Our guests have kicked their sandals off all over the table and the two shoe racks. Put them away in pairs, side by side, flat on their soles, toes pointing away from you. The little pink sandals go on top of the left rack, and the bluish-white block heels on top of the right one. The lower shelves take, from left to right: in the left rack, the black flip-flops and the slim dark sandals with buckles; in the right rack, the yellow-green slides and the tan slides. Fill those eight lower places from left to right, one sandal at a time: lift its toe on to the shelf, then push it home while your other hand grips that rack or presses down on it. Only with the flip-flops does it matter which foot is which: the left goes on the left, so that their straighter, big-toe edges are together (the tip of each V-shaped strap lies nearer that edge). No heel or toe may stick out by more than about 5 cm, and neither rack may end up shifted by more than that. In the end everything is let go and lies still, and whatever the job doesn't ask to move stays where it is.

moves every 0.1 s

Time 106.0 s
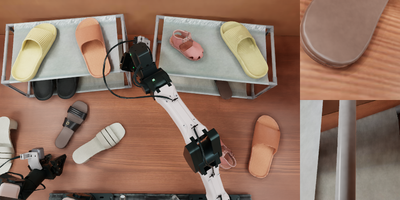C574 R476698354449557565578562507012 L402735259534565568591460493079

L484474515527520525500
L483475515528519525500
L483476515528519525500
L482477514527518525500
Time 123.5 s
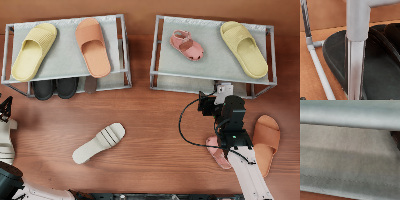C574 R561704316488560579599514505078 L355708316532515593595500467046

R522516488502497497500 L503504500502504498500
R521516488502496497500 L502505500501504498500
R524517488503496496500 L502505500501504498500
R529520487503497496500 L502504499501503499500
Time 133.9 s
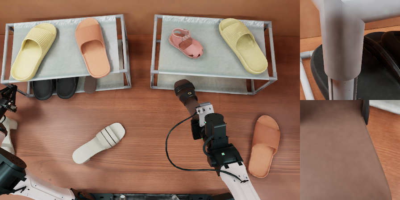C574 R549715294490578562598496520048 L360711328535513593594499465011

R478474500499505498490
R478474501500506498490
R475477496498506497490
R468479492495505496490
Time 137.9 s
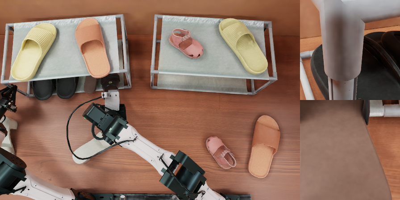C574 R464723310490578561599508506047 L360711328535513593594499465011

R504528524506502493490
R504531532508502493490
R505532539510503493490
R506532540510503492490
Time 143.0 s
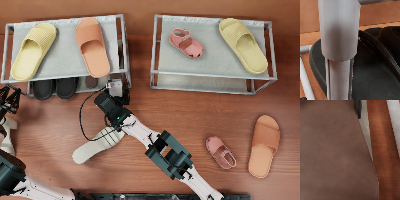C574 R466739336495554584600501505062 L359712325535514593594497465045

R500478467 L489490469500500501500
R499471467 L492487471
R509466476503500504500 L500478482499502504500
R520466485504500505500 L505471491497502506500
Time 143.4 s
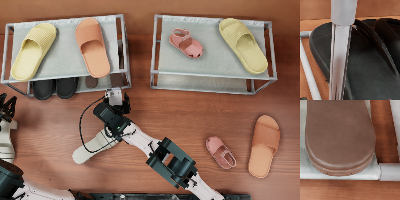C574 R467736326493555583600502507062 L358711317536518592593489466045

R529472493504499504500 L505462499497502510500
R532479496503498502500 L502455503498502513500
R539483499502497501482 L504453504497501513540
R543484500502497500482 L507454505496502513540
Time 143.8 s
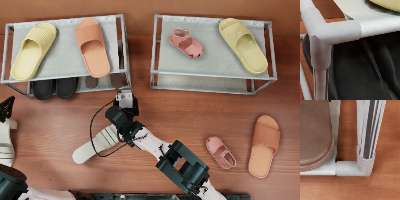C574 R478732324490551585600505508049 L361699315537526589593490465075

R544483499501496500492 L510454506494502512527
R528484499501496500500 L504465506497502511510
R527485498501495500500 L504465505497501511500
R531487498502495501500 L507465503494501509500
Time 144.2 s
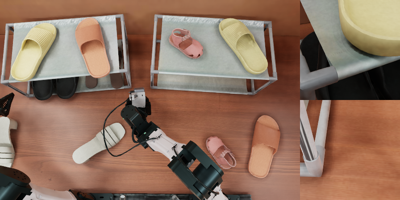C574 R489730323489550586599505510045 L364688316537535586593492464092

R539487497501495500500 L510459504492502509500
R529488499501496500500 L506464505496502510500
R524487499501495500500 L504467504498501510500
R524488497502495501500 L506473502495501507500
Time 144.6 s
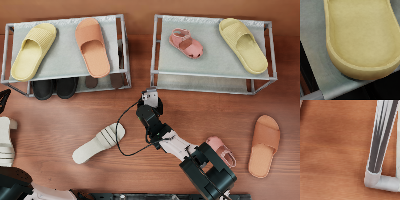C574 R500729323487550586599505512045 L368677316536544582592494462092

R532488496502495501500 L504479502496500505500
R539487498502496501500 L500487505500501505500
R540487498502495500500 L499500503
R526489497502495500500 L499501502
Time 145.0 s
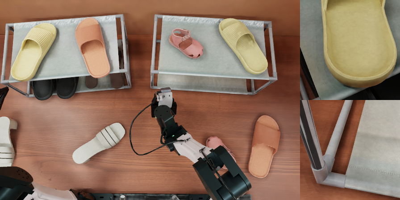C574 R514727323486548587599506512045 L369673316535546582592498462093

R525489496502494500500 L499501503
R529490496502494501500 L499500503
R537489496503494501500 L499501503
R526489497503495501500 L499503502
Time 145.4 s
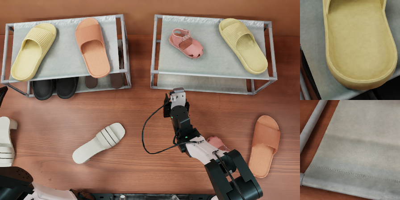C574 R526725323485546587599507514045 L369671316534546582592499462093

R524491496502494500500 L499505502
R527491495503494500500 L499506502
R535489495504494500500 L499505501
R525490496503494500500 L500504501
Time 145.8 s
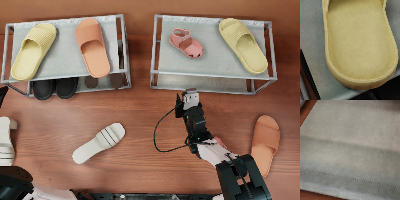C574 R538724322484544588599507515045 L368672317535546582592498462093

R523491495503493500500 L500502500
R526490495504493501500
R534490494504494501500
R522492494503494500500
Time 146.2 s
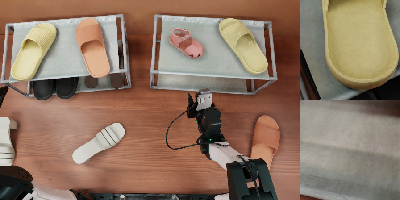C574 R550723322483542589599507516045 L368673317535546582592498462093

R520491494503493500500
R525491494504493500500
R534489494505494501500
R522491494504493500500
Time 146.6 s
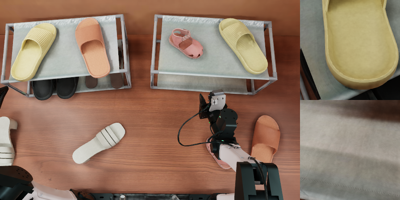C574 R562722321482540590598507517045 L368673317535546582592498462093

R519491493504492500500
R523490493505492500500
R532489493505493500500
R520491493504493500500
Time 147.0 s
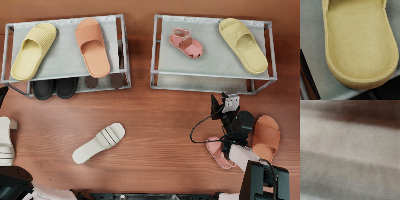C574 R573720320480537591598507518045 L368673317535546582592498462093

R518491494505492500500
R523490495505493501500
R533490496505493501500
R521491499504493500500
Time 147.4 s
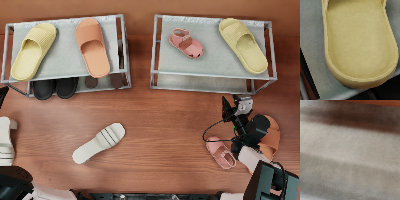C574 R584718317479533592598507520045 L368673317535546581592498462093

R521491501505492500500
R525491500505492500500
R535492500505493500500
R523492500504494500500
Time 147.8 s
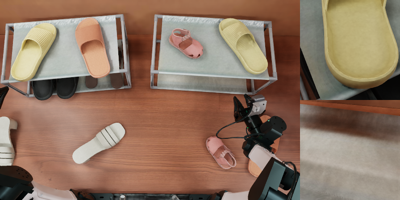C574 R595717317477529593597507522045 L368673317535546581592498462093

R521492501505493500500
R526492501505492500500
R536492502505493501500
R525492501504493500500
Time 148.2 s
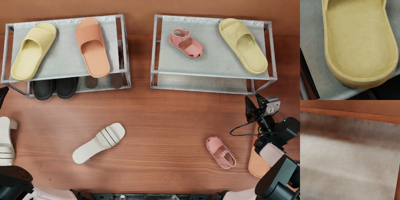C574 R606715317475526593597506524045 L368673317535546581592498462093

R521491502505492500500
R521492503505491500500
R525493502505492500500
R522494501505493500500
